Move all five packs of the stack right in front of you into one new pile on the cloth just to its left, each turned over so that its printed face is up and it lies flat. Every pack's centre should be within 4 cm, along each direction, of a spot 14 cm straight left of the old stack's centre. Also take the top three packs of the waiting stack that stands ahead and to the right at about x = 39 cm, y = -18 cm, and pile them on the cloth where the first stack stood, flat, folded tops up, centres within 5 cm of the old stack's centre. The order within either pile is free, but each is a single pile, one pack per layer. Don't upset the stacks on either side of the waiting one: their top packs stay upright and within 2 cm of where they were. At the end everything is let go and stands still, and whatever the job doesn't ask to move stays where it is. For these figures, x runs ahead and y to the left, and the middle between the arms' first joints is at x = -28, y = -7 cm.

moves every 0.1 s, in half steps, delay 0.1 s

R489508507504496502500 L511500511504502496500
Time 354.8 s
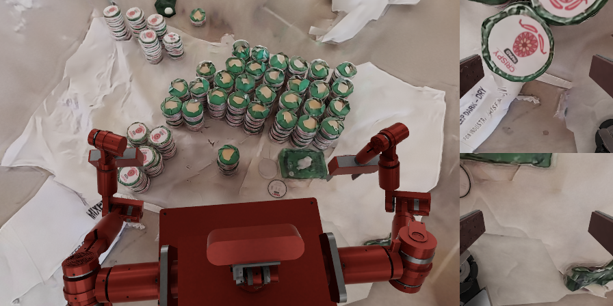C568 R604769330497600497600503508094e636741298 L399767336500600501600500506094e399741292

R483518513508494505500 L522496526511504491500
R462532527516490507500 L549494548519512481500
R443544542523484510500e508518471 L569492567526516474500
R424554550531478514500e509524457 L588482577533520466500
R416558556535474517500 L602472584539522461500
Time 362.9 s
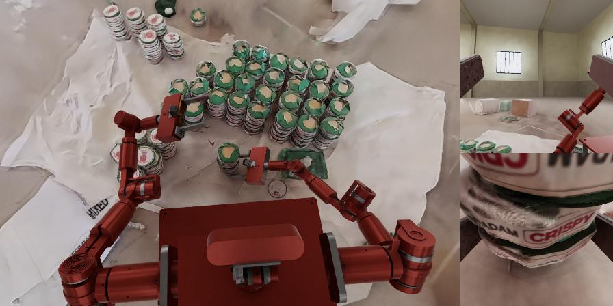C568 R496808357415549517519499598086e605751296 L479697363586449491489500401094e416729304

R502406506
R503372508502496502490
R503370512504494502490
R503382510
R503384510502496500490
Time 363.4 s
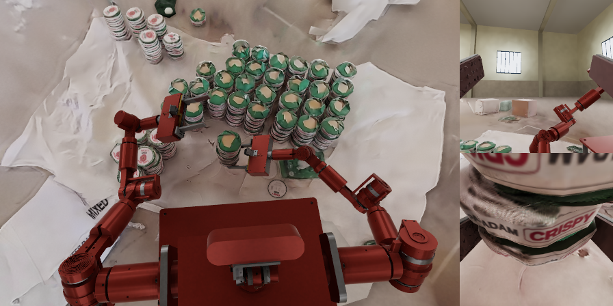C568 R497782358414548514516500599086e613746302 L479697363586449491489500401094e416729304

R503384510
R503384510502496502490e501464536
R501384510e493464534
R501382510502496500490
R501380508504494500490
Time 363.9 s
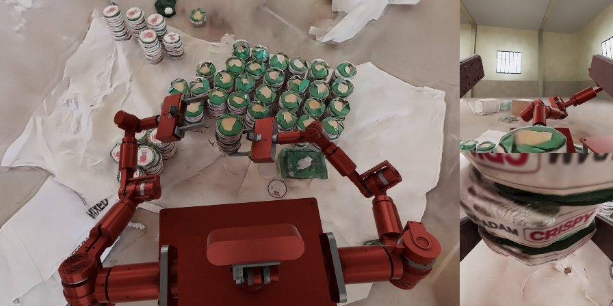C568 R498752360413549511513501599086e615736313 L479697363586449491489500401094e416729304

R501394508
R501408508502498502490e474472522
R500436504e467490510
R498456502
R498480502
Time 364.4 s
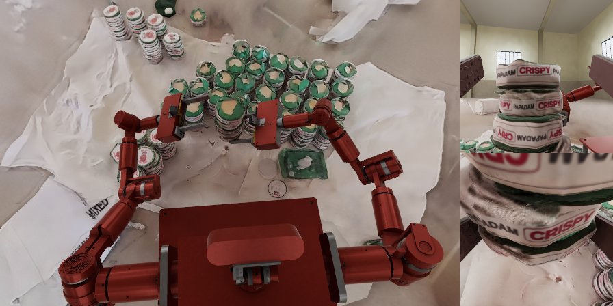C568 R498730362413549509511500599086e612727320 L479697363586449491489500401094e416729304

R498490502
R500494500
R498494500
R498496500
R498494500
R500496500
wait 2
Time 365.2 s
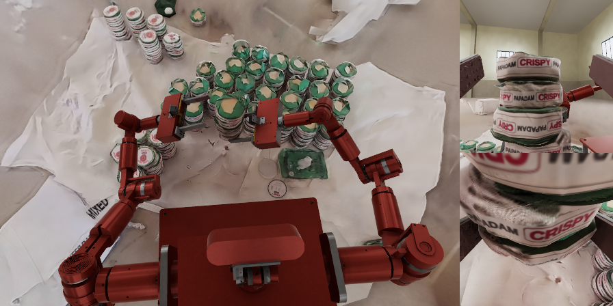C568 R498728362413548510511499599086e611726321 L479697363586449491489500401094e417729304

hold
L512500501
L526498502
L550494506
L572490507
L564492503
L550496498
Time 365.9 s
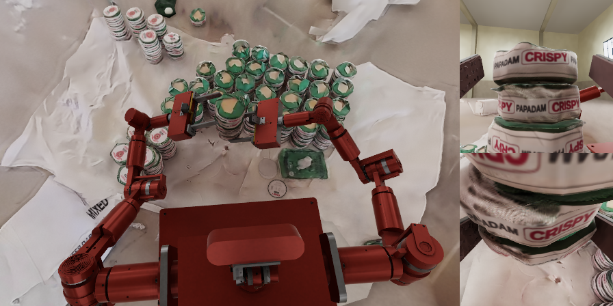C568 R498728362413548510511499599086e611726321 L490695364586449491490500401094e421727305

L532498496e502504498
L520500498e492504499
L508498499500500500472
L502500500500500500472
L500500500500500500480
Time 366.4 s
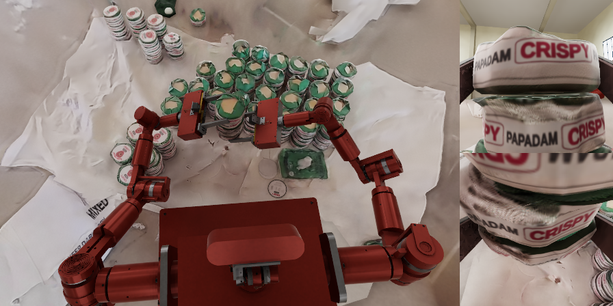C568 R498728362413548510511499599086e611726321 L497694363586449491490501401087e423726305

L500500500500500500480
L500502500500500500480
L500510500
L500522500
L500522500
L500518500
R498496500 L502512500
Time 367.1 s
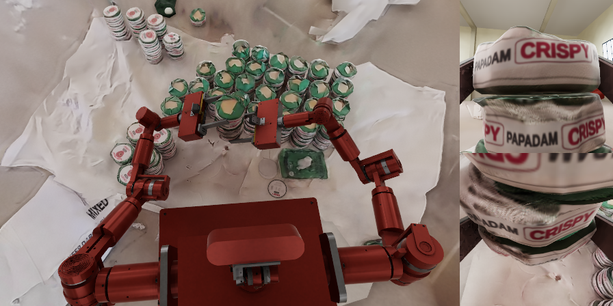C568 R498729362414549510511500599086e611726320 L497695364585448491489500401087e423725306

R498496500 L502508500
R498496502 L500508500
R498496502 L502508500
R500494500 L502508500
R500496500 L502508500
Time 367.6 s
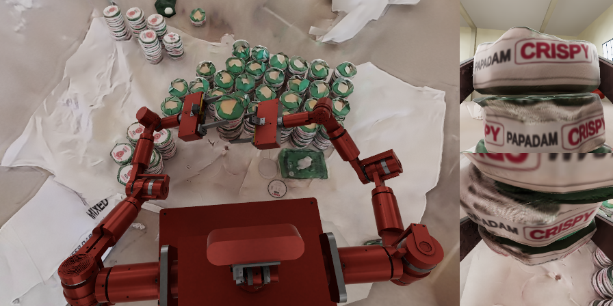C568 R498730362414550510511500599086e611726320 L497696364585447491489501401087e423725306

L502506498
R498496500 L502506498
L502508500
L502508500
L502508500
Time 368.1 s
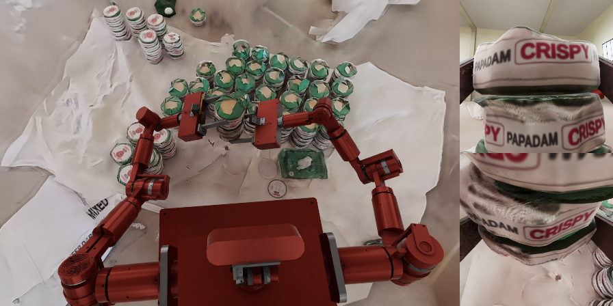C568 R498730362414550510511500599086e611726320 L497696364584447491489501401087e423725306

L502508498
L502508498
L502508500
L502508500
L502508498
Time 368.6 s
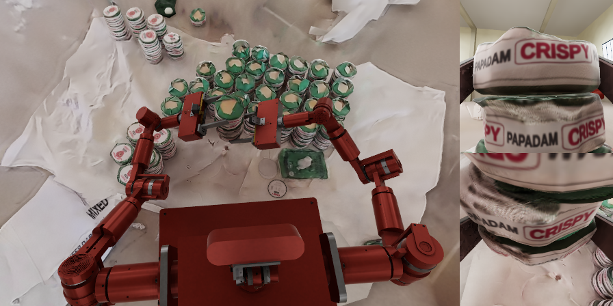C568 R498730362414550510511500599086e611726320 L497696364584447491489501401087e423725306

L502508498
L502508500
L502508500
L502508500
L502508500
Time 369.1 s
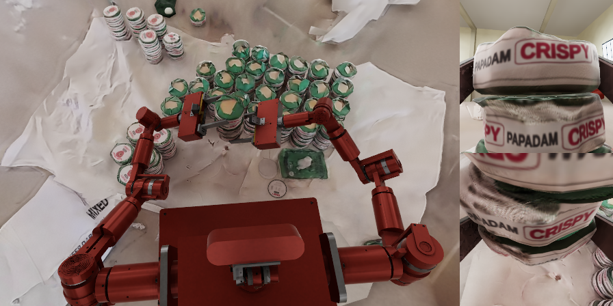C568 R498729362414550510511500599086e611726320 L497696364584447491489501401087e423725306

L502508498
L502508498
L502508500
L502508500
L502508500
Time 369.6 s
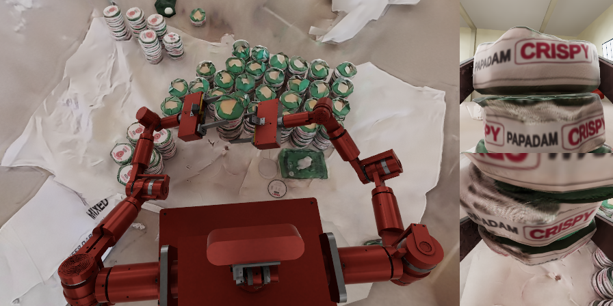C568 R498729362414550510511500599086e611726321 L496695364584447491489501401087e423725306

L502508498
L502508498
L502508500
L502508500
L502508500
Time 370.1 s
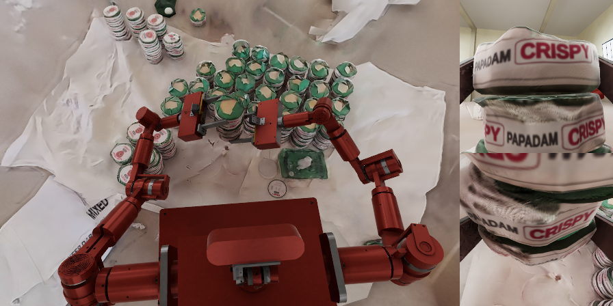C568 R498729362414550510511500599086e611726321 L496695364584447491489501401087e423725306

L502508498
L502508498
L502508500
L502508500
L502508500
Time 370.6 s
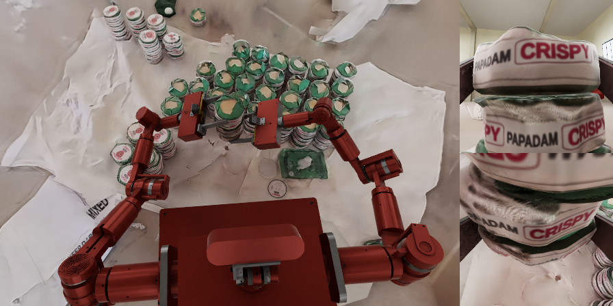C568 R498729362414550510511500599086e611726321 L496695364584447491489501401087e423725306

L502508500
L502508498
L502508498
L502510500
L502508500
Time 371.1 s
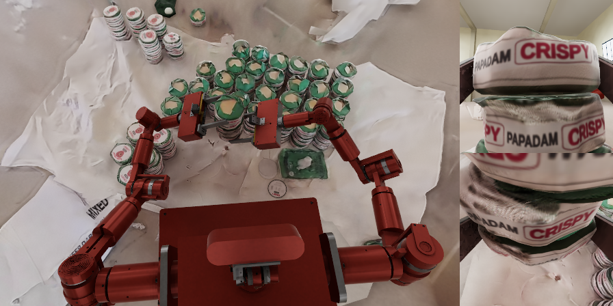C568 R498729362414550510511499599086e611726321 L496695364584447491489501401087e423725306

L502508498
L502508498
R500498494492502501490 L504508500492502503490
R499498488484504503490 L504510502484506503490
R497496484474508504490 L507510509473510506490
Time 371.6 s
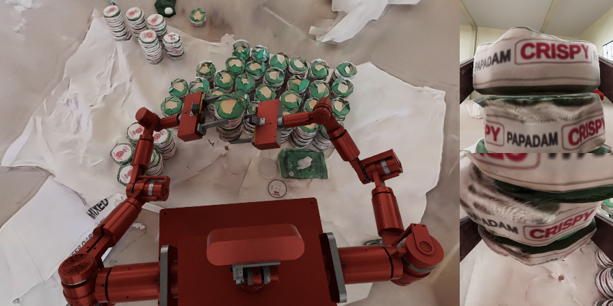C568 R498729361413549508512504599086e611727320 L497695364585447492488496401087e423726305

R500494480464512505490e473522486 L509510515463512507490
R498488478453514509490e467528481 L513514517455514511490
R496486476447516512490 L516516521447518514490e479516492
R497480482445518514490 L518518523445518516490e472508500
R497478490445518514490 L520520524445516516490
